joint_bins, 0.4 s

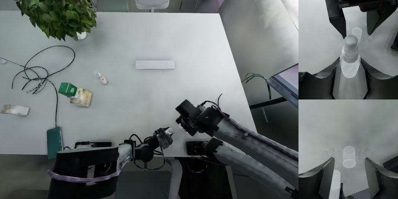R joints 41 70 35 -55 10 86, 120 -197 35, 11 -13 -99, -71 -70 1, 56. L joints -88 117 30 78 -28 -5, 91 -116 46, 50 -86 -15, -86 -50 1, 31. Camera 90 -1 611, 31 0 -95, -1 -100 0

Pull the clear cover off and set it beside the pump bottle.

128 127 129 126 128 128 165 128 128 128 128 128 128 0
